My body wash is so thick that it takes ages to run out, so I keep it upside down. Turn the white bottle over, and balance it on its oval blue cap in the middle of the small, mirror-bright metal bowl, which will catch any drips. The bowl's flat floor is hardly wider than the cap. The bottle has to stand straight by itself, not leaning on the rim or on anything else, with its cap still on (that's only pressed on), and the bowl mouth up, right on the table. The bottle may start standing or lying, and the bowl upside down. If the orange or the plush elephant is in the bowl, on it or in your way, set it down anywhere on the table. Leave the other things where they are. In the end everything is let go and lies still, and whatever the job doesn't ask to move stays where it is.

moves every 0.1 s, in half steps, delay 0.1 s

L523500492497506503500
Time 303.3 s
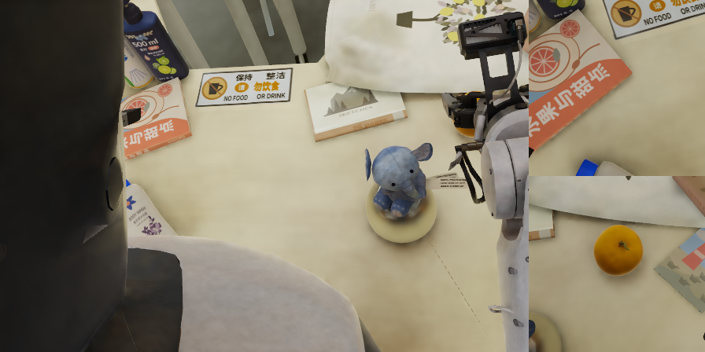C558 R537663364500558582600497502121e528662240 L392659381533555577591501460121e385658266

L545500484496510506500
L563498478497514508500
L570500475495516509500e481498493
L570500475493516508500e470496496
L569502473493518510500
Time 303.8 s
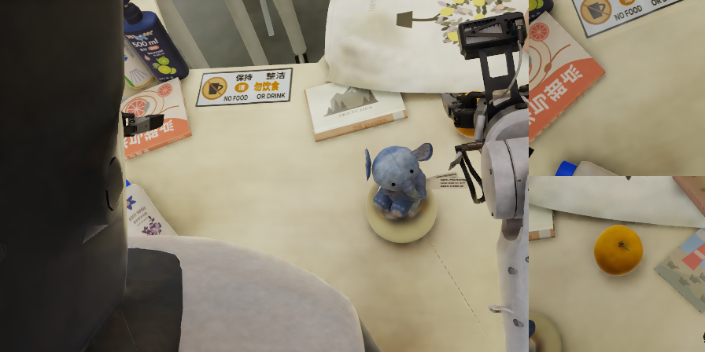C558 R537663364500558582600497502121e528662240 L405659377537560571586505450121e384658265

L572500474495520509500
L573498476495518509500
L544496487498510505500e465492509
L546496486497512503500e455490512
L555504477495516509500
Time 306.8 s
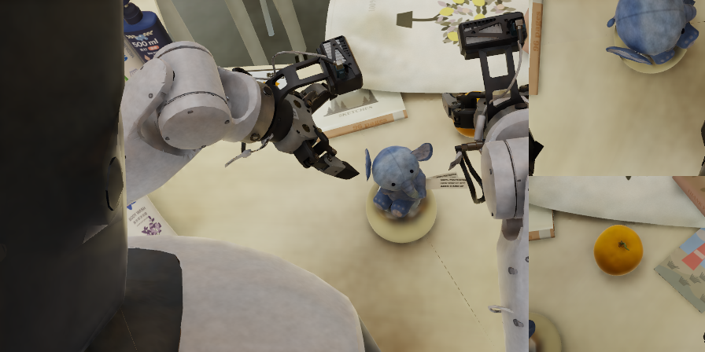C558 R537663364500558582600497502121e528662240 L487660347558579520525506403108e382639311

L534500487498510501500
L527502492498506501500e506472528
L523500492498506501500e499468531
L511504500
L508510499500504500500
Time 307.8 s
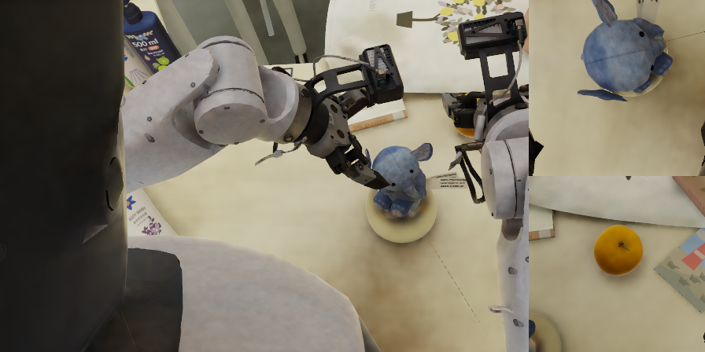C558 R537663364500558582600497502121e528662240 L495663344559580513516504401108e385633318

hold
hold
L503520501
L506538499
L508554499
L512554497
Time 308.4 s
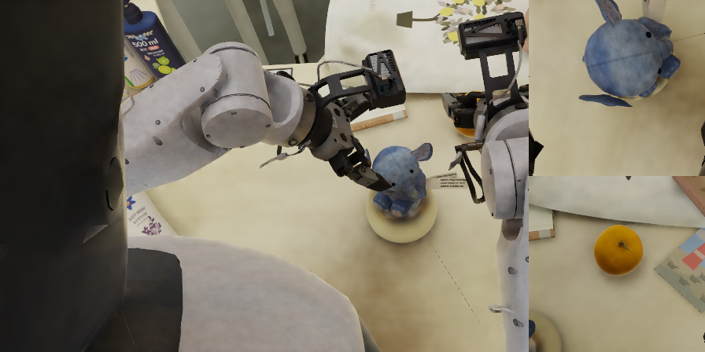C558 R537663364500558582600497502121e528662240 L497669345559580513516505401108e386634317

L509546496
L512536497
L513528499
L510524498
L508520499
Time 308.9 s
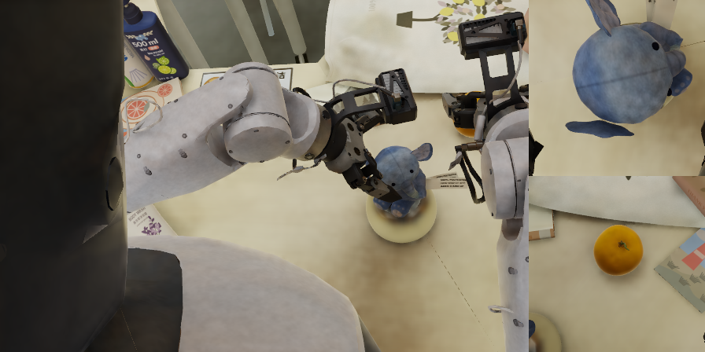C558 R537663364500558582600497502121e528662240 L499677345559580513516505401108e388636315

L505512498
L506510499
L508512499
L508514499
L510514498
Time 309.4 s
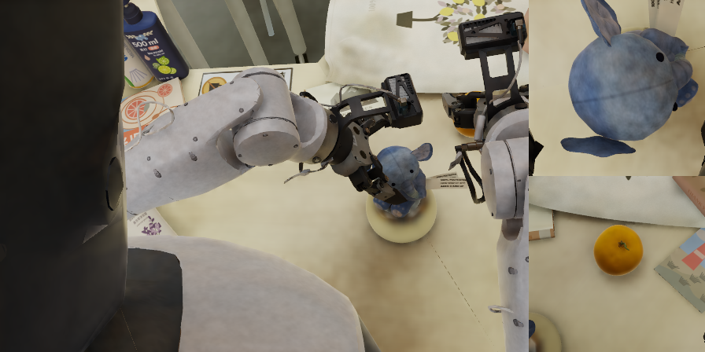C558 R537663364500558582600497502121e528662240 L501680345559580513516504401108e390636315

L505510498500498500460
L503504497500498500460
L501502497500500500460
L501500497500500500474
L501500497500500500485
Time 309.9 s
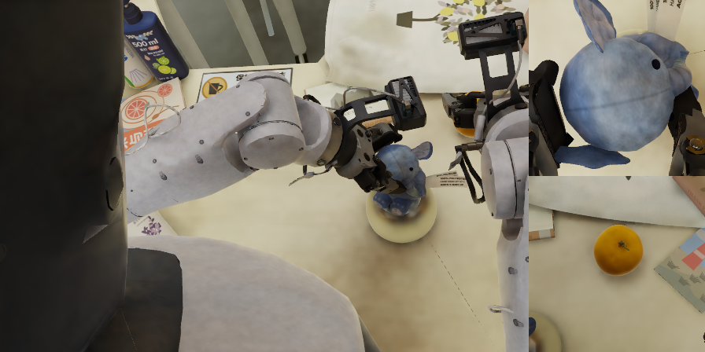C558 R537663364500558582600497502121e528662240 L501681345559580514517505401060e391637315

L501500497500500500491
L501500497500500500491
L502500499500500500491
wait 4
L496476502
L495450502
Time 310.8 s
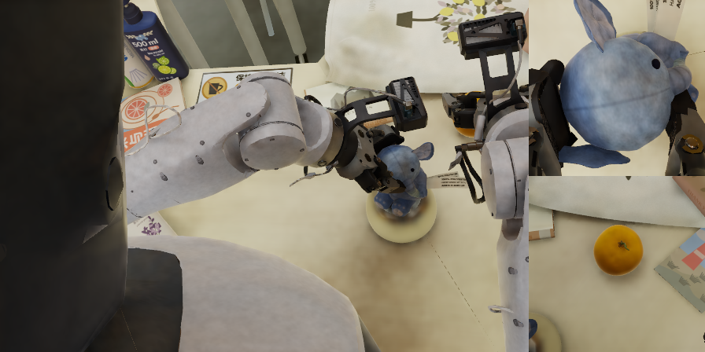C558 R537663364500558582600497502121e528662240 L501681344558580513516504401060e389637315

L471454518502494499490
L444476532502488499490
L428492535500484500490
L458494519500490500490
L459502516500492500490
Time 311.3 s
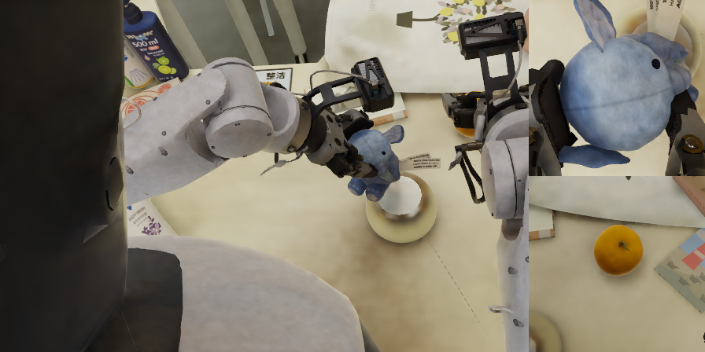C558 R537663364500558582600497502121e528662240 L491674350557580519525505403060e381635314

L446510522500488500490
L431518531500484500490
L454510521500490500490
L454516521500490500490e472508477
L447522524501488497490e465510472
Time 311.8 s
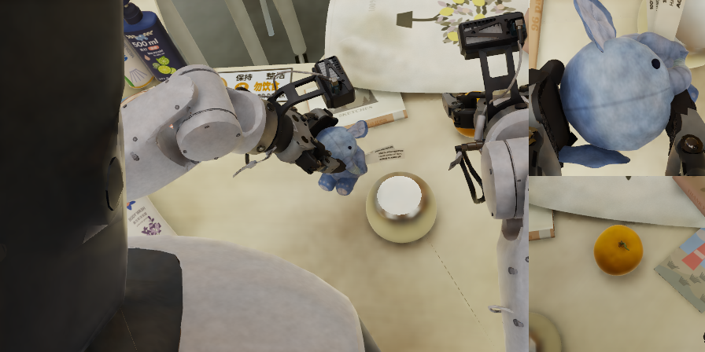C558 R537663364500558582600497502121e528662240 L479677355555580524534505406060e372635311

L435532527500486500490
L455520518500492500490
L460524518500492500490
L454532521500490500490
L450540520500490500490
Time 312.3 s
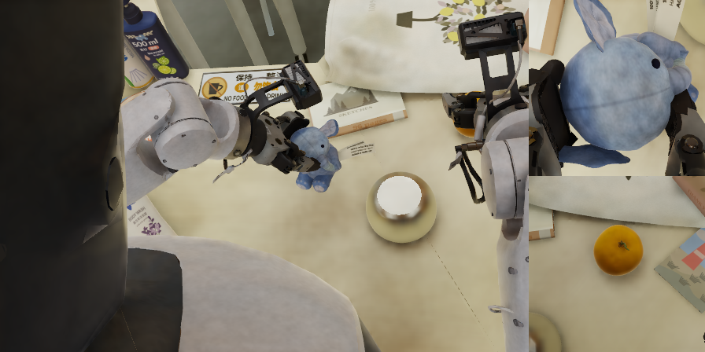C558 R537663364500558582600497502121e528662240 L466685361553580529543505410060e366636306

L462530517500492500490
L477530508
L491528504
L494528501
L496524502
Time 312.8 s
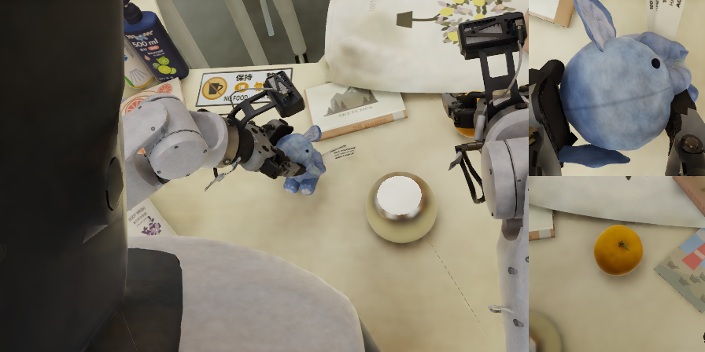C558 R537663364500558582600497502121e528662240 L461692363552580531546505411060e363637303

L500518500e507512490
L500516500e507512490
L500514500
L499514503
L500514500
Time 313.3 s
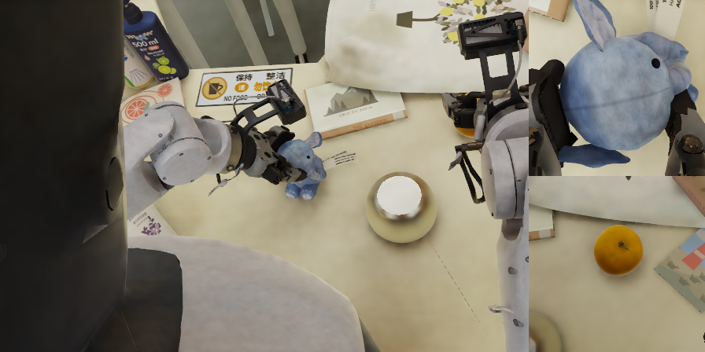C558 R537663364500558582600497502121e528662240 L461696363551580531546505411060e364639301

L502508499
hold
hold
hold
L500500500500500500538
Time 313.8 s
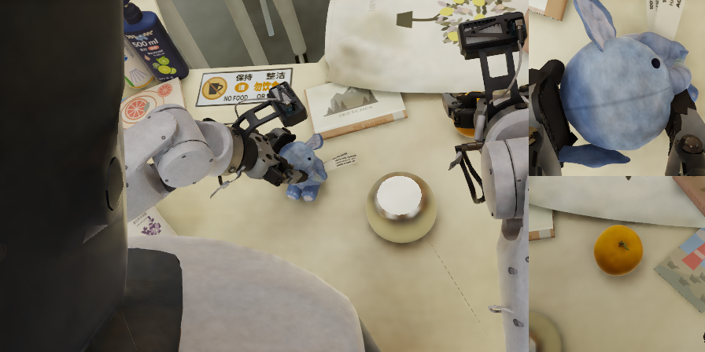C558 R537663364500558582600497502121e528662240 L461697363552580531546505411060e364639301

L500500500500500500538
L500500500500500500528
L500500500500500500509
hold
hold
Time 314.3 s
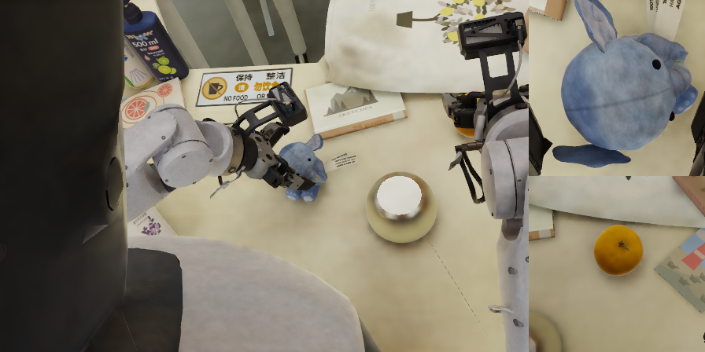C558 R537663364500558582600497502121e528662240 L461697363552580531546505411096e364639301

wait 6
L495478498
L491458495
R485508491496496500500 L486438498
R471516485490490498500 L483428497
R475512487493492499500 L488446499
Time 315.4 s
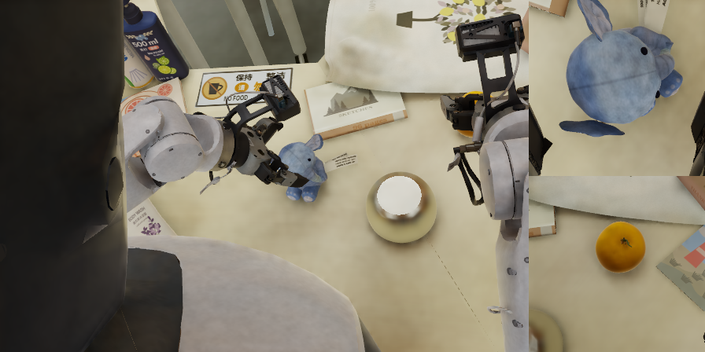C558 R535665362498561580600497505121e528662239 L459687361551580530546504411096e361637301

R467518480490488498500 L492464501
R450528468484482498500 L491470500
R454526470486484498500 L492472501
R455524472488484497500 L496484502e498502495
R448530467485480496500 L498496501e499506494
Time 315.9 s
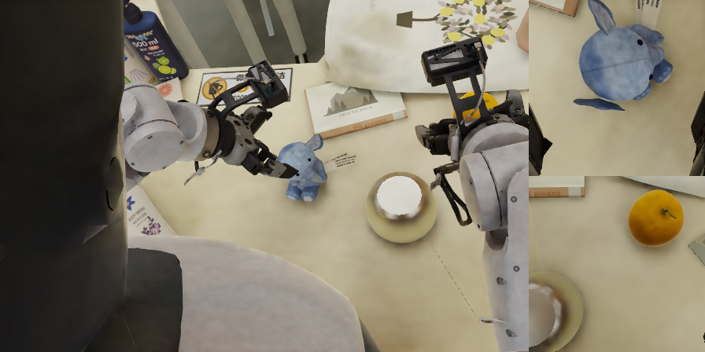C558 R525671357490569572598496518121e529661237 L457680361551580531546505411096e359635302

R450528468486482498500
R450526468486482498500e526494495
R446528463484480498500e531492497
R457528467486480498500
R463522473488484499500
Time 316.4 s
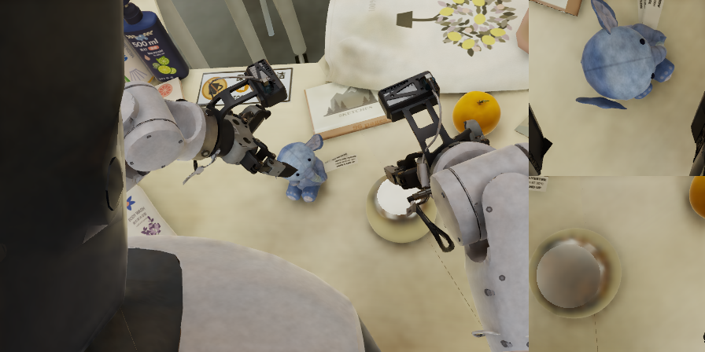C558 R511679348479578559594499535121e533660236 L457681361551580531546505411096e359636301

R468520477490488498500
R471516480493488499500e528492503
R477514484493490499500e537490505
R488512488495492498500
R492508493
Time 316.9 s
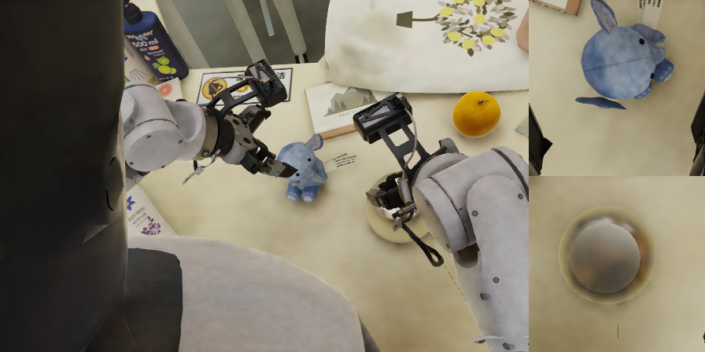C558 R505682344475582552590501543121e538659237 L457680361551580531546505411096e359636301

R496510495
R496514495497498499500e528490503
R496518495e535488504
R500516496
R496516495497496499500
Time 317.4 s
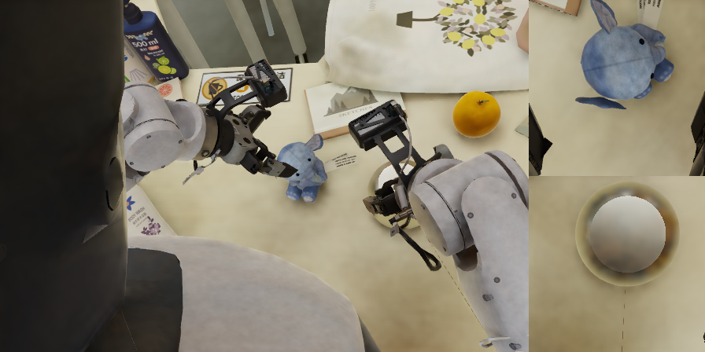C558 R503685343474582550590501544121e542658237 L457680361551580531546505411096e359636301

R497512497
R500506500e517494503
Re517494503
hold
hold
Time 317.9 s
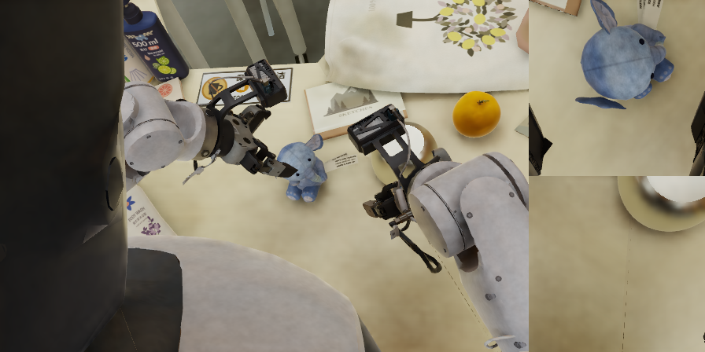C558 R503687342474583549589501546121e544657238 L457680361551580531546505411096e359636301

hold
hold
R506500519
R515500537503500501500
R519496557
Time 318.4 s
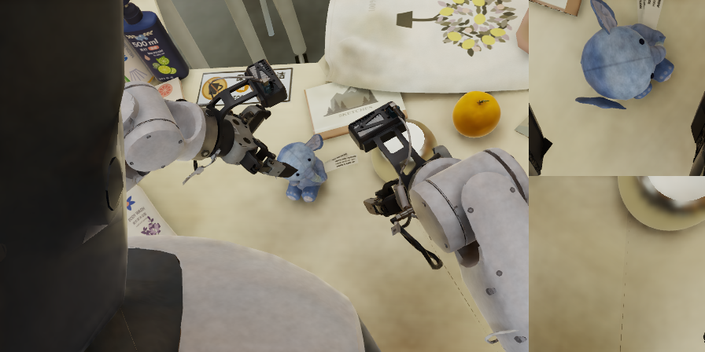C558 R504687346473583549589501546121e545657241 L457680361551580531546505411096e359636301

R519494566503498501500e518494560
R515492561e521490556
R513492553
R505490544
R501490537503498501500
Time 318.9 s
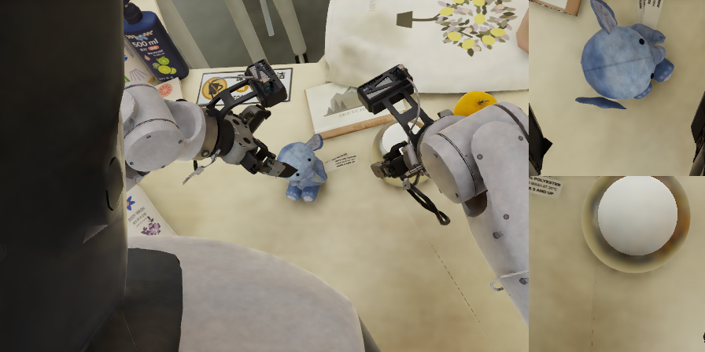C558 R507685360473582550588501547121e547656252 L457680361551580531546505411096e359636301

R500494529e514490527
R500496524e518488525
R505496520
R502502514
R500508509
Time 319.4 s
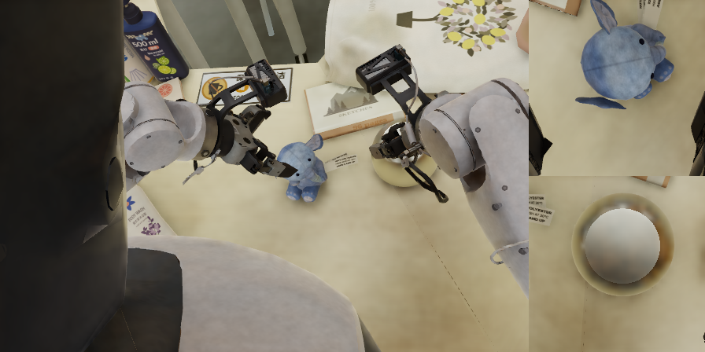C558 R507685365472581551588501547121e548654258 L457680361551580531546505411096e359636301

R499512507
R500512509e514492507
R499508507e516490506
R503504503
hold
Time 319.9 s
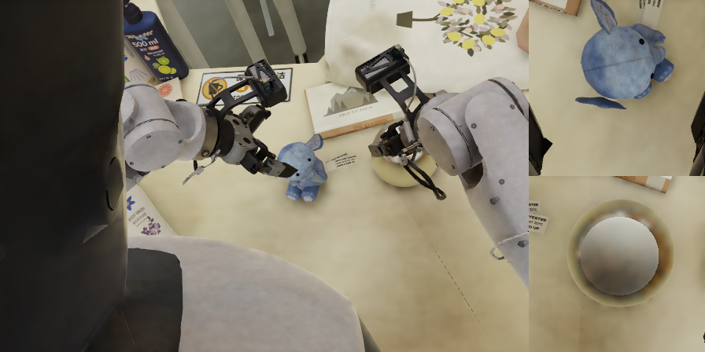C558 R507687367472581551588501548121e549654260 L457680361551580531546505411096e359636301

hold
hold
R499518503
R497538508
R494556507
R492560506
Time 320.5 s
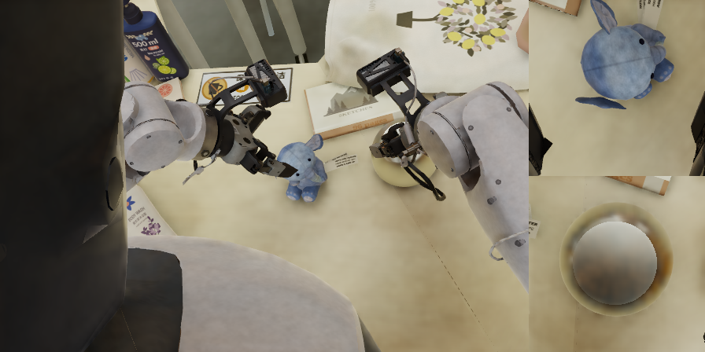C558 R507692369472581551588501547121e549654260 L457680361551580531546505411096e359636301

R495544502
R496536500
R496532502
R497530497
R497524497
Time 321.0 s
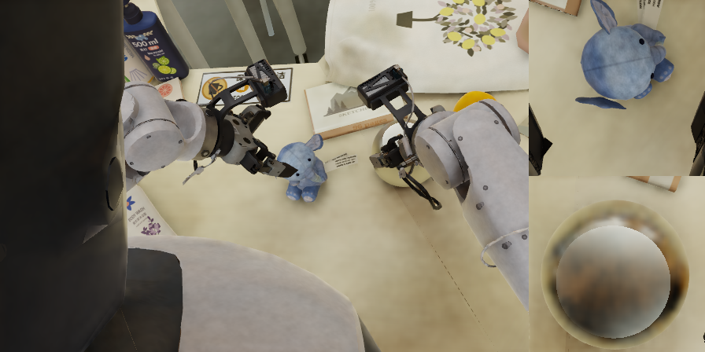C558 R506702370472581551588501547121e547655259 L457680361551580531546505411096e359636301

R497522499
R499520498
R499514498
R497514497
R497516497
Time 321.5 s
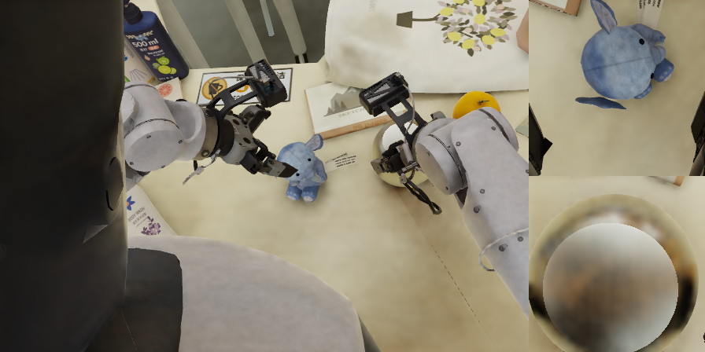C558 R506705370472581551588501547121e546655259 L457680361551580531546505411096e359636301

R498518496
R499514498
R497508497500500500460
R497502497500500500460
R497502499500500500460
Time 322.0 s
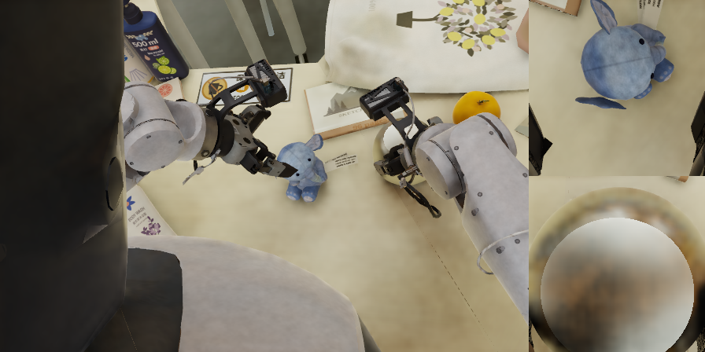C558 R506708370472581551588501547110e546656259 L457680361551580531546505411096e359636301

R497502499500500500460
R497502497500500500460
R499502498
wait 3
R499476498
R500452496
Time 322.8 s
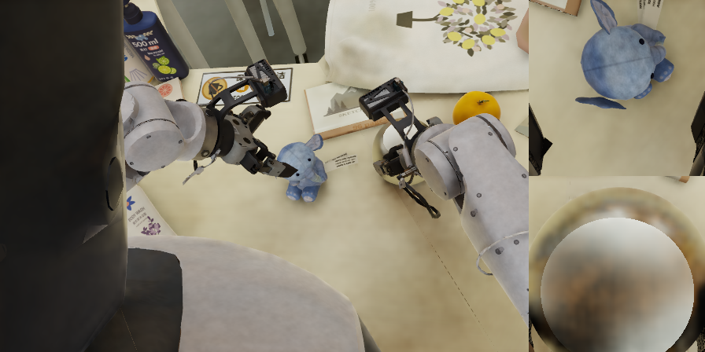C558 R505708369472582550588501547110e546656258 L457680361551580531546505411096e359636301

R504434494504506514490
R507430490507512525490
R513450481507518530490 L504496498500500496500
R512464479506518532490 L509492496499500494500
R513474475504518533490 L514488492498500490500
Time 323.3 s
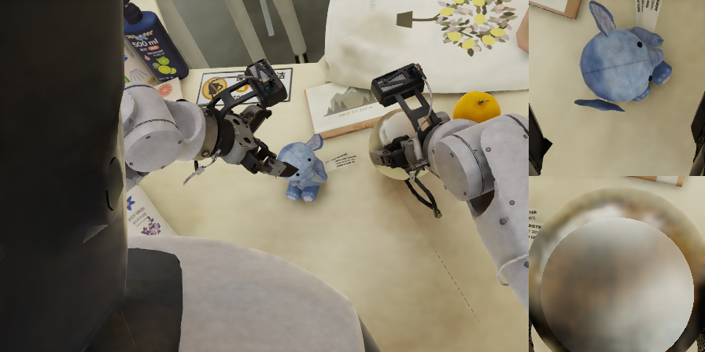C558 R506695365461573556590519538110e547656250 L458680360553579531546504411096e359636301

R512472477504518533490 L516486493499500487500
R512472477504516533490 L519484489498502486500
R510472478502516534490 L523482487497502484500
R510472478502514534490 L526478488497502484500
R508470479503514536490 L527478486496502482500
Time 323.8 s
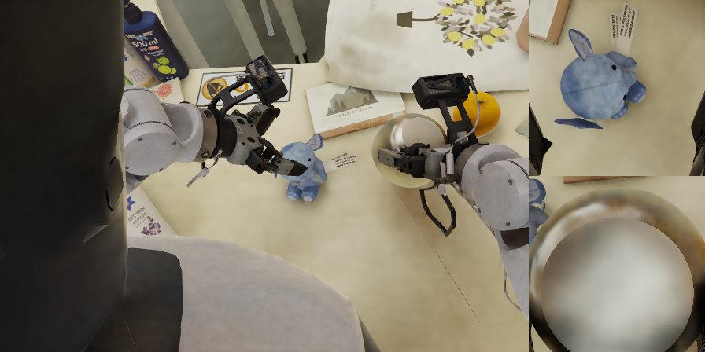C558 R508689358449557564584547526110e545656237 L464675358564572528545496411096e358637299

R511470480501514537490 L529478487498502481500
R511468480500512535490 L528480485496502482500
R511468480500510535490 L530478484495502480479
R509468481499510538490 L529478487495502480479
R510470482497508537490e470504476 L528480485496504482460
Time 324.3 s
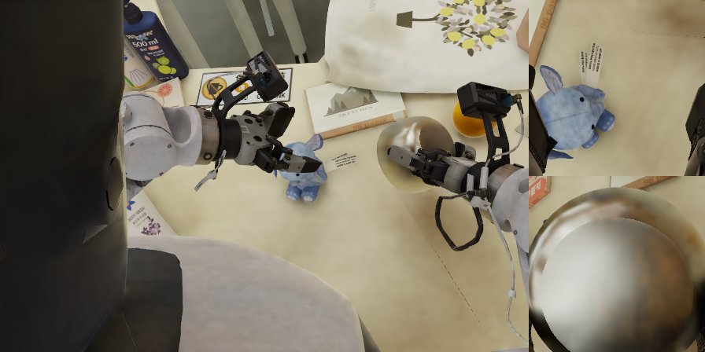C558 R509682352439538569566573518110e540656228 L471669354576560525541485410078e359639296

R509472481497506537490 L529480487496504482471
R510470482499508538490 L527482488496502482474
R511472482497506537490 L527482488496502482488e513518485
R511472480495504537490 L527484488494502483494e516518486
R511470482497502537490 L527484488494502481500
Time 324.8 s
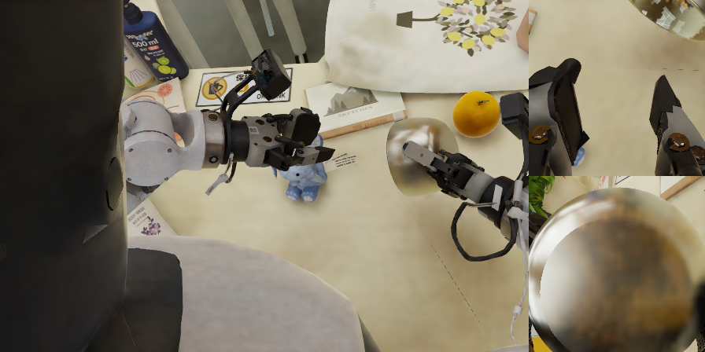C558 R510675347432518571538592513110e535657223 L478663351586547521535477409041e361642294

R510472482496500535490 L527484488494504483500
R510470484494500536490 L527484488494504483500
R510470484495498537490 L528482489496502482500
R510470482495498537490 L526484488496502482500
R510470484494496536490 L526486488494504483500
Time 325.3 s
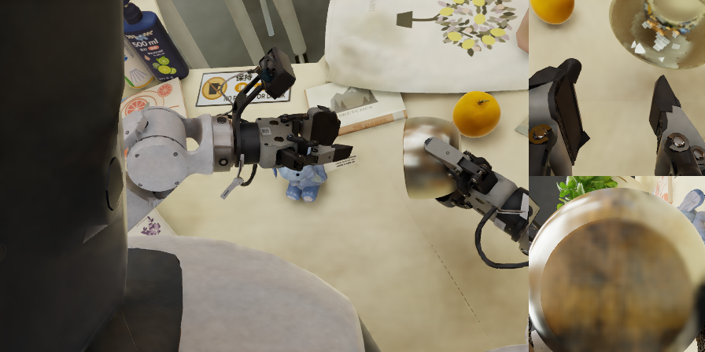C558 R511668342428497569504600508110e532657221 L485658347593533516527469409041e365645292

R508468483494494536490 L526486490494504483500
R509470485493494534490 L525488491495502485500
R508472488496494530490 L520492491494502487500
R506480493498496521490 L514496492496502491500
R505484496498496516490 L509498496498502495500
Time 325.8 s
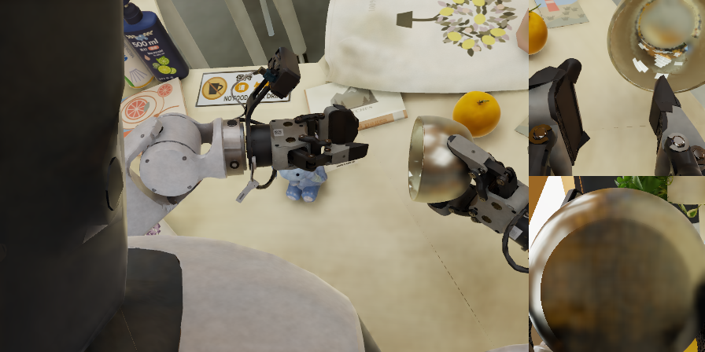C558 R512662338427481566476597502110e531657221 L490655345597521512520462410041e368647291

R506480493498496516490 L507498497498502495500
R506482495498496516490e514496498 L507498497
R505484496498496516490e518494496 L507498497498500496500
R503494497499498507490 L505500498
R503492497499498507490 L505500498498502496500
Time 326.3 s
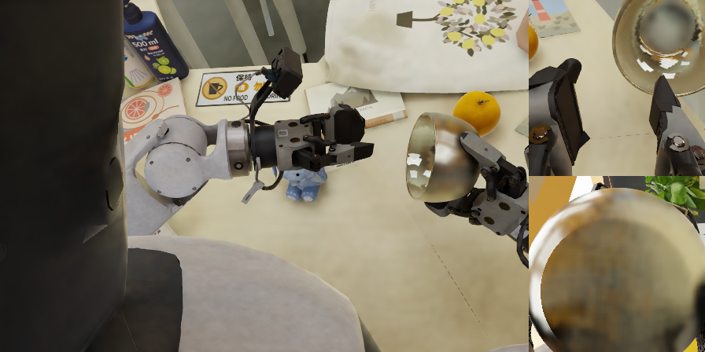C558 R512659336428472564464593500110e532657221 L492654344598518511517461410041e370648291

R502486495499496512490 L505498498
R501490497499498507490 L504500500
R503494501e513496499 Le506506495
R501494502e513496499 Le506506493
R500494500
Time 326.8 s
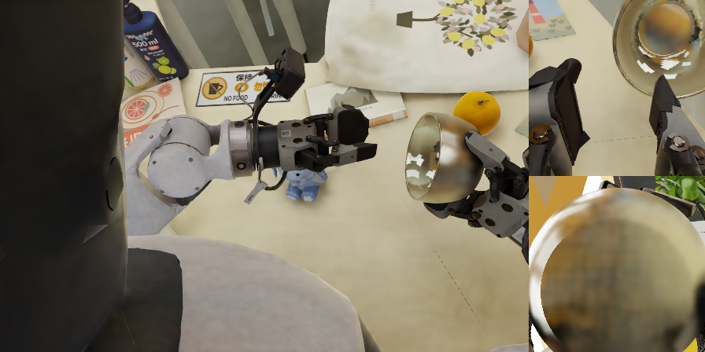C558 R512658335429470564459591498109e533656220 L492654344598516510516460410041e371649291

R500494500
R501494502
R501496502
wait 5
L518504501
L538510501
L551510501
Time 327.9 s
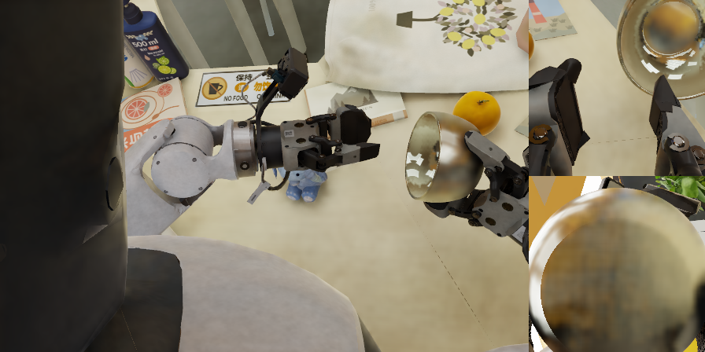C558 R512657335429470564459591498109e534656220 L496655344598517510516460410041e374650291

L552508503
L541506503
L534504502
L528504503
L525502502
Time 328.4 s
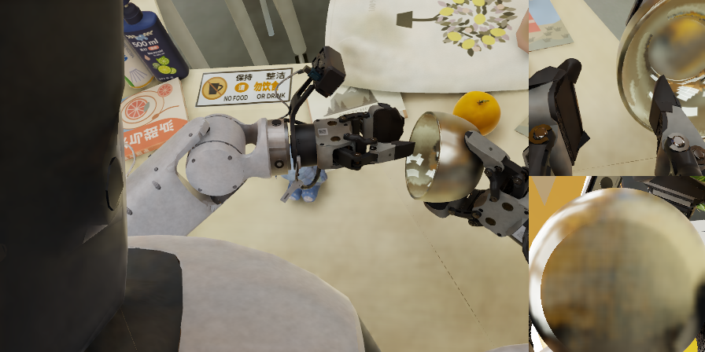C558 R512657335429470564459591498109e534656220 L505657345598517510516460410041e382651293

L521502502
L512500501
L512498501
L514500502e515504495
L516500502e518504496
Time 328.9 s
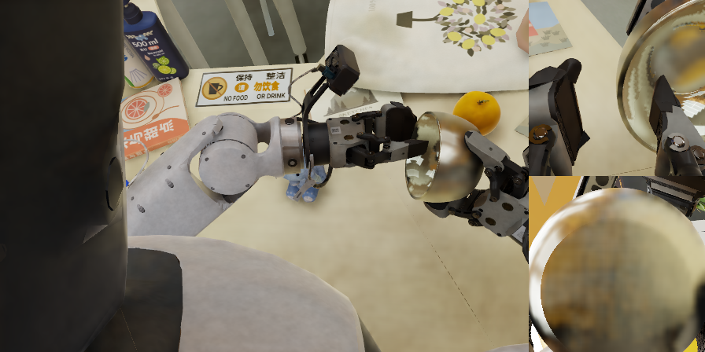C558 R512657335429470564459591498109e534656220 L509658345598517510516460410041e385651294

L514500502
L509502500
L504498500501498497460
L502498499501500497460
L501500497500500500473
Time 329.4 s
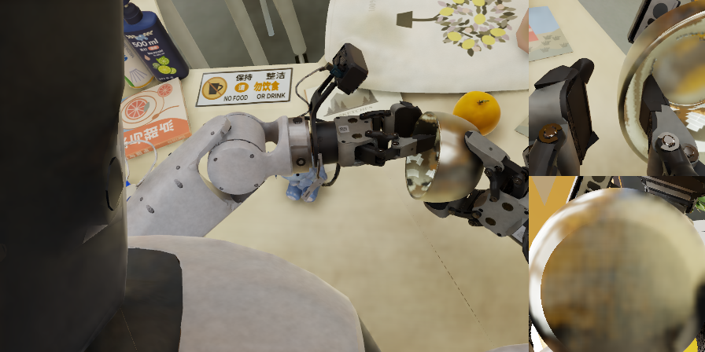C558 R512657335429470564459591498109e534656220 L511658345598515510516460410008e388652293

L501500502500500500493
L501500502500500500496
hold
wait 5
R499500498500498500514
R499500498500498500512
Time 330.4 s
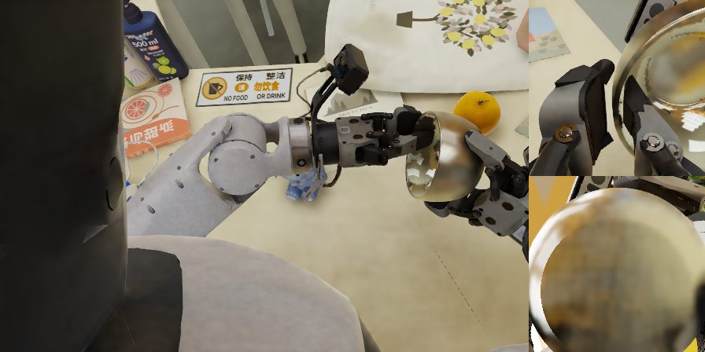C558 R512657335429470564460591498110e534656220 L511658345598515510516460410006e388652293

R500500500500500500510
hold
hold
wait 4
R516506486
R531512471
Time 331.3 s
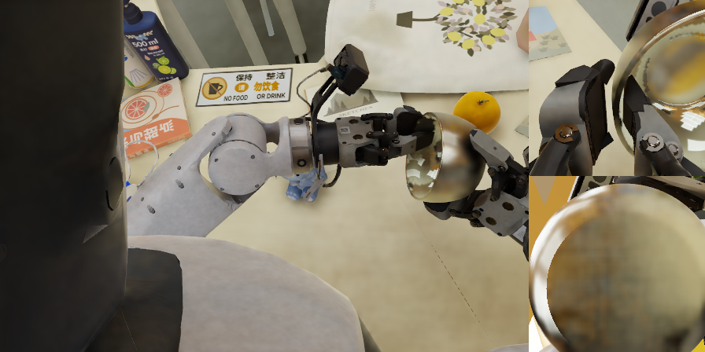C558 R513657334429469563459591499120e535655219 L511658345598516510516460410005e388652294

R545522460 L495504509500498509496
R552524455 L490508516498496516496
R542520466e538476478 L491504515499498512496
R532516474e542474481 L487510524498496521496
R527518472 L479520536498494534496
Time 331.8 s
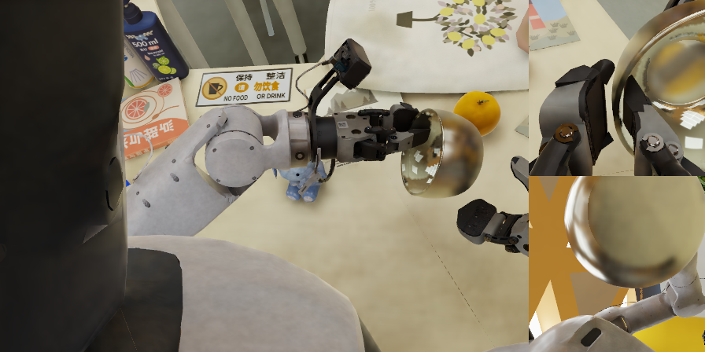C558 R523661326429469563459591499120e539652215 L509661348595529512524460411005e388650297

R518512481 L477518541499494536496
R508506494 L479520540499492536496
Re529484496 L481526540498492538496
Re535480495 L484526538498494538496
R498506496 L484528538499494538496
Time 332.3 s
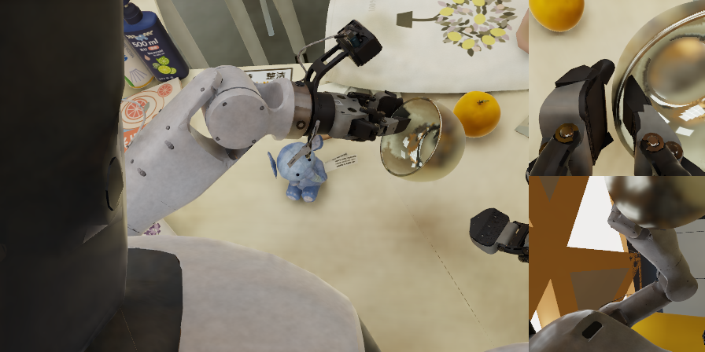C558 R525662324429469563459591499120e544649214 L504667358578560517542469415005e391644306

R499504498 L484532538499492538496
L486534537498492538496
Re528484498 L488536536498492538496
Re532482499 L488538536498492538496e558464531
R499504498 L488540536498492540496
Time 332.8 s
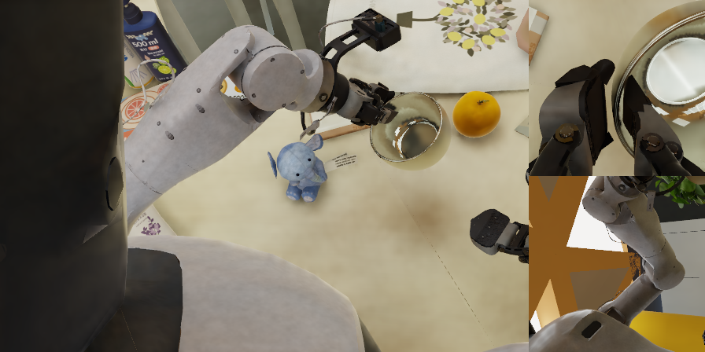C558 R525662323429470563460591498120e547647213 L501677368552583520556485419005e402636315

L491542535498492540496
L491546535498490538496
Re524486500 L491552528499492531496
Re527484501 L492552521500494524496
L493546514500496520496
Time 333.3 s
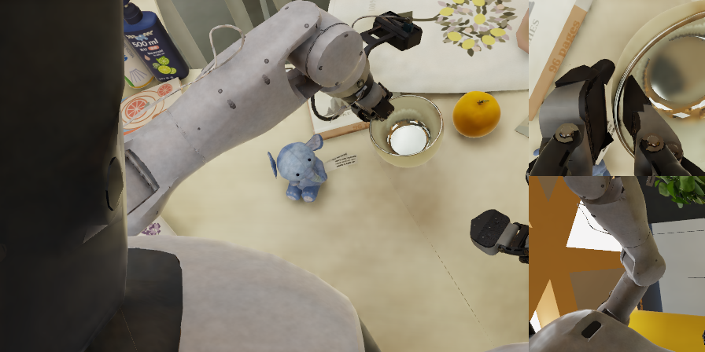C558 R525662323429470563460591498120e550645213 L499690375524595522564501423005e418627319

L497536508500498511496
L499530503
L496526502
Re521486502 L497524499e505492502
Re523486503 L498520496e505492502
